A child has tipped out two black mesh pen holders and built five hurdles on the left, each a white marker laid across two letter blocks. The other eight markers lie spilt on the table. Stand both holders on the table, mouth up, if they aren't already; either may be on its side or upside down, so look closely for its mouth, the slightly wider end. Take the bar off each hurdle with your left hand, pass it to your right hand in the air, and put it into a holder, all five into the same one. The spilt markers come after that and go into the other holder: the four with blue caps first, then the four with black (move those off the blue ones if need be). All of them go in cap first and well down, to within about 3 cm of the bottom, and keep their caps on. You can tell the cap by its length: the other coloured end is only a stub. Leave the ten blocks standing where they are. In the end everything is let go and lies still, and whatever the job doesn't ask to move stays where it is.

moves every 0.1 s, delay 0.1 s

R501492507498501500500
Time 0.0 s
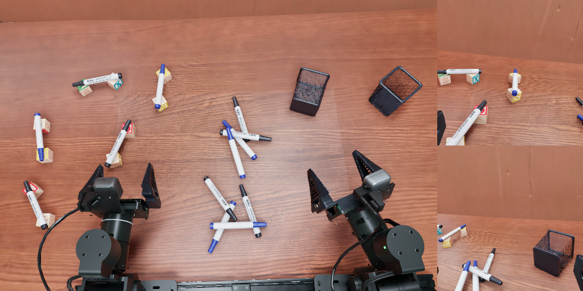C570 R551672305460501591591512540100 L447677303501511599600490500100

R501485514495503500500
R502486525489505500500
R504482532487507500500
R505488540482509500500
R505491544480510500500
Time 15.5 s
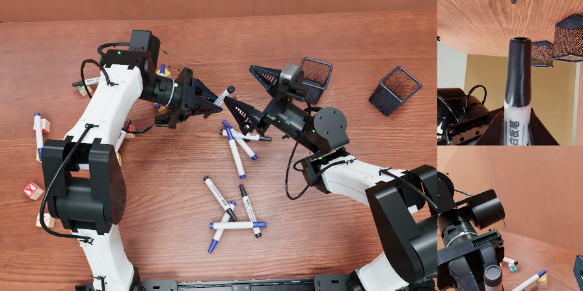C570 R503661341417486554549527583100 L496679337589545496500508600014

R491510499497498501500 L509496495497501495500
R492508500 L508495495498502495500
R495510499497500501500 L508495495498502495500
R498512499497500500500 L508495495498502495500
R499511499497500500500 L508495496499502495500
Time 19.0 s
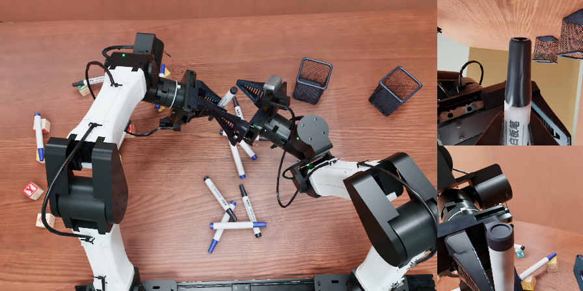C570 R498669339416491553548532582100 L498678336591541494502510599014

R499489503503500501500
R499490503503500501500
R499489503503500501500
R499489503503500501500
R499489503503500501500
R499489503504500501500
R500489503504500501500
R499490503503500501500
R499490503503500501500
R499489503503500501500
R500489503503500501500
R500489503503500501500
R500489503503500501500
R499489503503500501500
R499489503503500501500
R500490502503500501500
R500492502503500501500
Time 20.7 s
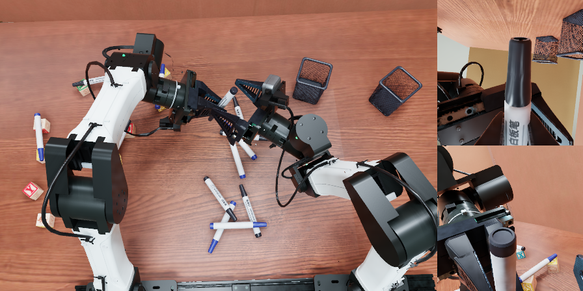C570 R498669340416490553548532582100 L498678336591541494502510599014

R500492502
R500492502
R500492502
R500492502
R500494501
R501496500
R501497500
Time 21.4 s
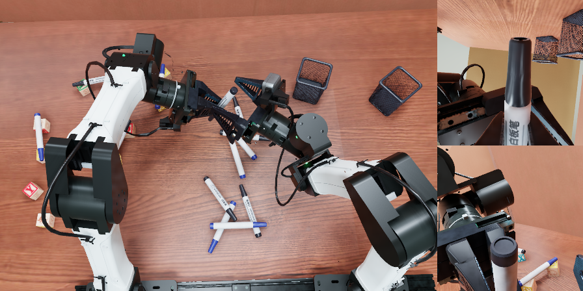C570 R497667340416489553548531582100 L498678336591541494502510599014

R501498500
R500498500
R500498500501500500460
R500498500501500500460
R501498500501500500460
R500497500501500500460
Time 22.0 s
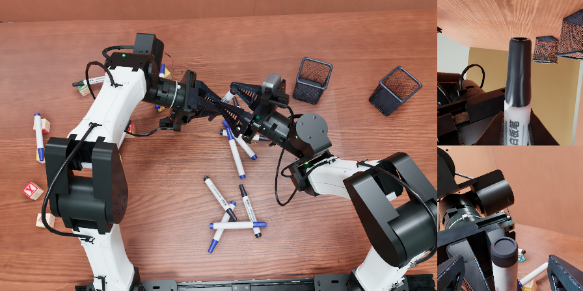C570 R497667340416489553548531582049 L498678336591541494502510599014

R500498501501500500460
R500498501501500500471
R501498501501501500486
R501498501501501500487
R501498501501501500488
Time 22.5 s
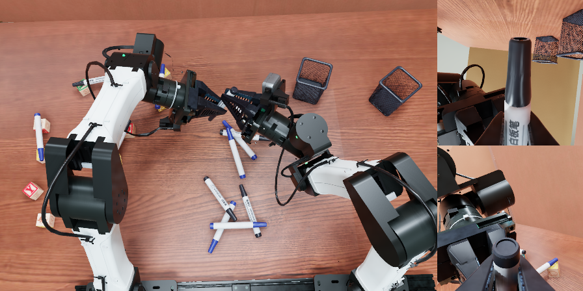C570 R497667340416489553547530583014 L498678336591541494502510599014

R500500500500500500487
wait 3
R500500500500500500506 L500500500500500500527
L500500500500500500527
L500500500500500500514
hold
hold
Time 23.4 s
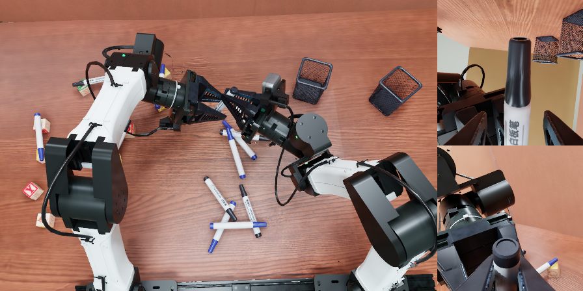C570 R497667340416489553547530583014 L498678336591541494502510599040

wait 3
R507497497501500501500 L493492503502500500500
R515494494503500501500 L485484507503500499500
R529497493501502499500 L474480510508501501500
R542502494498505497500 L465479514514502502500
R556499500496510494500 L458486513525507507500
R564497505494514491500 L456494511534513512500
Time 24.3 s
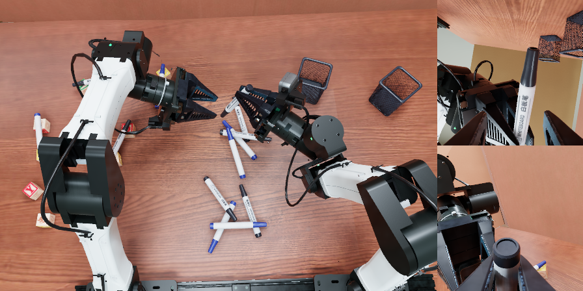C570 R513665342421492561557531576014 L489672335590544493505507600040

R572484512497518490500 L455498507543520518500
R576473516501520489500 L453498504549525523500
R577476518501521487500 L450503503549530526500
R577477519501522486500 L448504501547533528500
R578479519500522486500 L446507498545536528500
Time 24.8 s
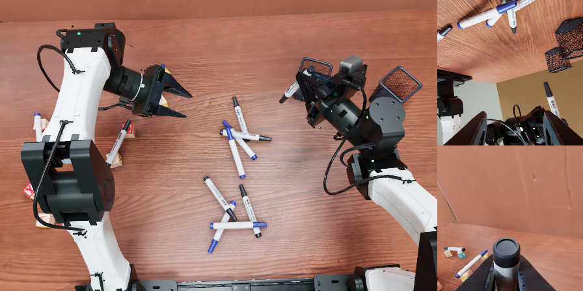C570 R546659351444509583581527552014 L473677335574567493538467586040

R579482520500523485500 L445510495541537529500
R582489523498524485500 L443508494538540530500
R583496525495524485500 L442507494535542530500
R585499525494524485500 L441508496531545531500
R586503525493525485500 L440509496528546532500
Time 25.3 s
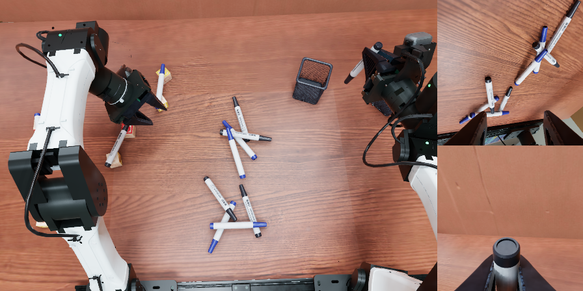C570 R576655360473521594596517523014 L457684333549587494579458545040

R583507523493524485500 L440510496525547532500
R579509522494523486500 L439509495522548533500
R561525515493518489500 L441510495517546531500
R545542508491514493500 L443512495513543530500
R525545504493508496500 L454518496508533524500
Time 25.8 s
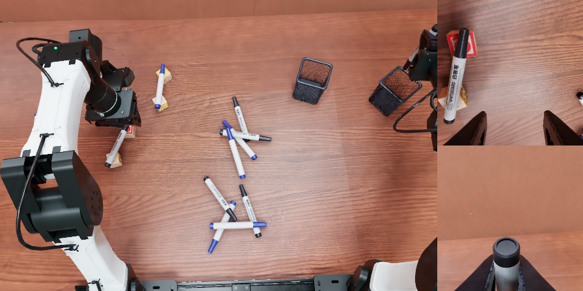C570 R604660369504530595600502495014 L438695332514599497597486481040

R514540502495504498500 L463523496503524519500
R507534498495502499500 L474519497502515513500
R505530497494501500500 L480515499502508509500
R504524496495501500500 L484507499502504507500
R504522497495501501500 L486501499501501506500
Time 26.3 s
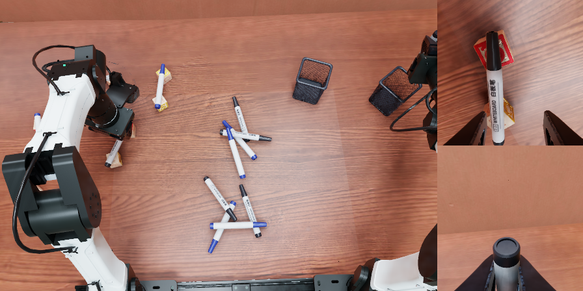C570 R606663369507530595600500493014 L434704331504600497593495465040

R504522497495501501500 L487497500502500505500
R504522497495501501500 L487496501502500504500
R504522497495501501500 L488495501502500504500
R503522497495501501500 L488494502502499504500
R503522497495500501500 L488494502502499504500
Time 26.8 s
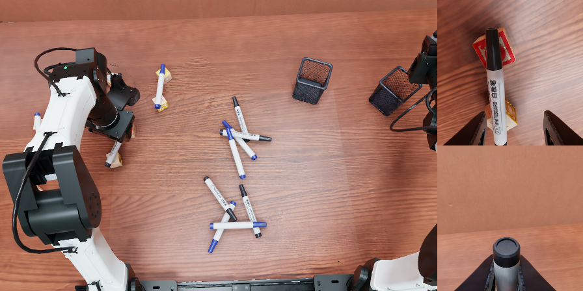C570 R606664369507531595600500492014 L434705331504600497593495464040

R503519497496500501500 L488494502502499504500
R502516497497500501500 L488494502502499504500
R502515497497500501500 L488494502502499504500
R501515497497500501500 L488494502502499504500
R501514497497500501500 L490494502502499504500
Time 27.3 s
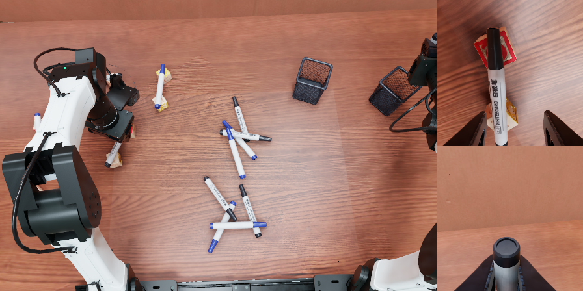C570 R606665369508531595600500492014 L433705331503600497593496465040

R501514497497500501500 L493494502502500503500
R501514498497500501500 L496495503
R501514498497500501500 L498494503
R501514498497500501500 L498495503
R501514497497500501500 L498495503
R501514497497500501500 L499495503
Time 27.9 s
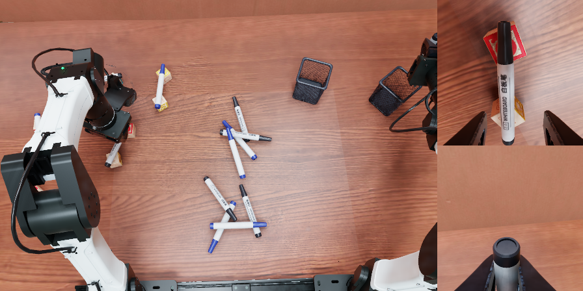C570 R606666369508532594600500492014 L431705330501600497593498464040

R501512498 L499495503
R501509499 L499495503
R501509499 L499495503
R501509498 L499495503
R501509498 L499495503
R501509498 L499495503
R501509499 L499495502
R501519499 L498501503
R501529499497500501500 L497507503501499501500
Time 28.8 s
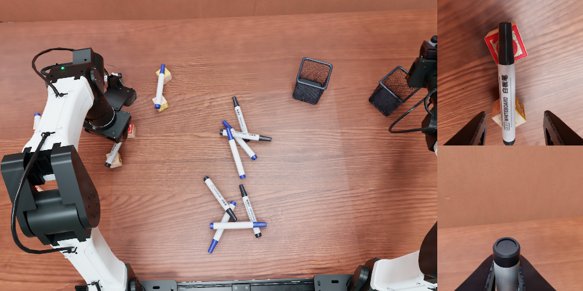C570 R606667369508532594600500492014 L431705331501600498593499464040

R501541500496500501500 L496515501
R501546501496500501500 L497522497497498500500
R501548504 L498528494496498500500
R501548505 L499532493495498500500
R500546506 L500533491494499499500
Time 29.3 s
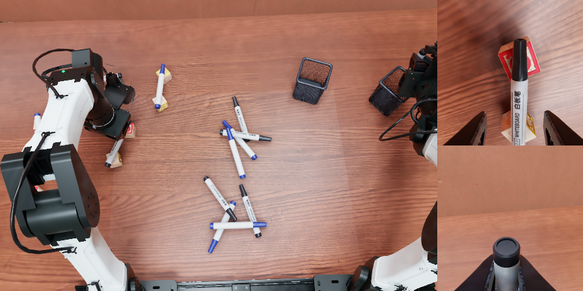C570 R607685371508534594600501492014 L430709334499600503594502465040

R499545505 L501531490493499499500
R498537505 L501524491494499499500
R498532503 L501518492495499499500
R498520502 L501515492495499499500
R498511500 L501515492495499499500
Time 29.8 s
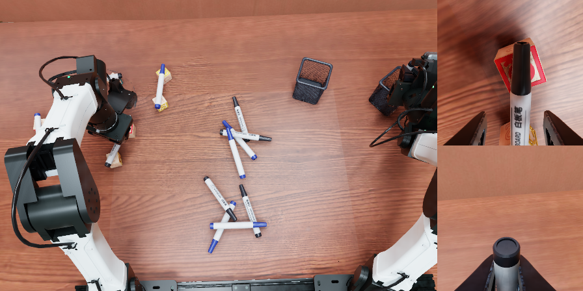C570 R608697373508535593600501491014 L430712333499600502594501465040

R498506499 L501515492495499499500
R498503500 L501515492495499499500
R497504500 L501514492495499499500
R497504500 L501514492495499499500
R497501500500499500500 L501512493496499499500
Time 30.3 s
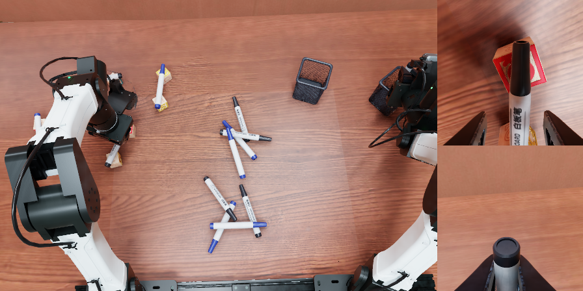C570 R608697373508535593600501491014 L430714333499600500594501465040

R498498501501499499500 L501510495497499499500
R498498501 L500509495497499500500
R497499501 L500509495497499500500
R497500500 L500509495497499500500
R497500500 L501509495497499499500
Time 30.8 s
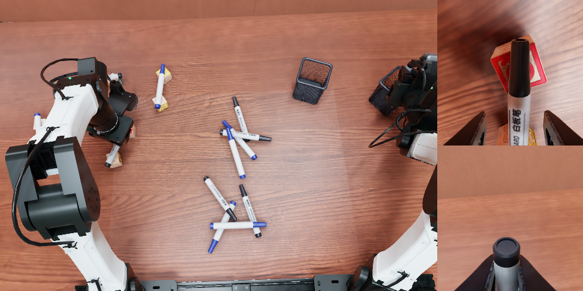C570 R608697373508534594600500491014 L430714332499600500594501465040

R496501500 L501508495497499499500
R496501500 L501508495497499499500
R496501500 L501509495497499500500
R496501500 L500508495497499500500
R496501500 L501508495497499499500
R497501500 L501508496497499499500
R497501500 L501508496497499499500
R497501500 L500508496497499500500
R497501500 L500508496497499500500
R496501500 L500508496497499500500
R497501500 L501508496497499499500
R498501500 L501508496497499499500
R498501500 L501507496497499499500
R498501500 L500505496
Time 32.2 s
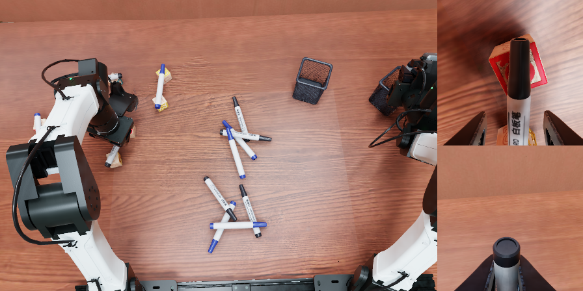C570 R608696373508534594600500491014 L430715332499600499594500465040

R498501500 L500505497
R498501500 L500505497
R498501500 L501505497
R498501500 L501505497
R498501500 L500504497
R498501500 L501504497
R498501500 L501505497
R499501500500500500540 L501504497498499500460
R499501500500500500540 L500504497498499500460
R499501500500500501533 L501505497498499500486
R499501500500500501513 L501505497498499500488
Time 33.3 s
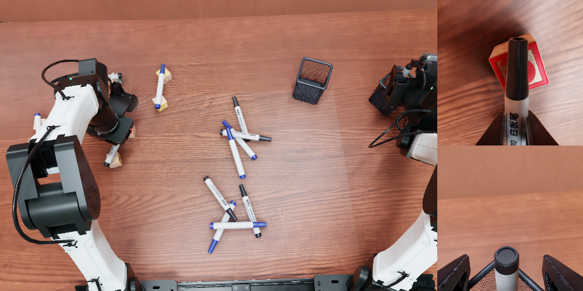C570 R608697373508534594600500491063 L430715332499600499594500465013

R499501500500500501506 L501505497498499499488
L501504497498499499488
L501504497
L501504497
R499489496501500500500 L500488503501499500490
R499478492502500499500 L499472509503499501490
R499465487 L502455510505496499490
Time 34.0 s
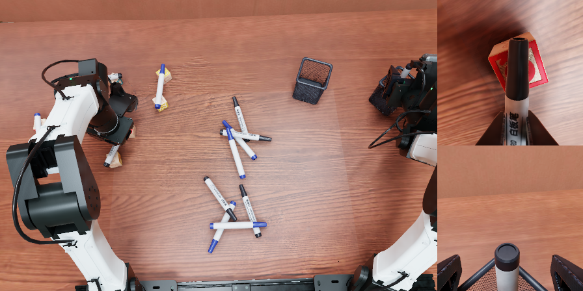C570 R608698372508536593600501491065 L430714331500600496594499465013

R500451485504500498500 L506443514507494498490
R497441484506499498500 L523438511508484491490
R493442483506498499500 L539435512510475485490
R482446481506495501500 L559438512507463477490
R472450479507492503500 L575443511504457471490
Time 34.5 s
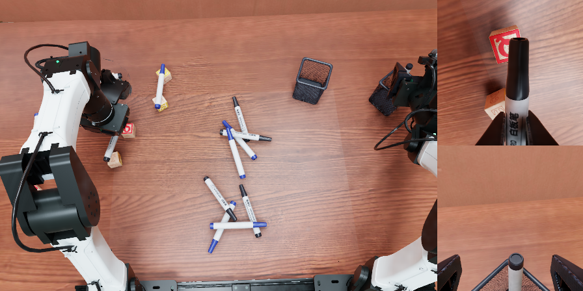C570 R605681365507534594600500492065 L436697332509600498599491486013

R458456477508489506500 L582448510498452466490
R446462477509486509500 L585449507492451463490
R435469476509483511500 L585452506484451463490
R432473474509482512500 L585455505477453463490
R431474473510482513500 L585455503471456464490
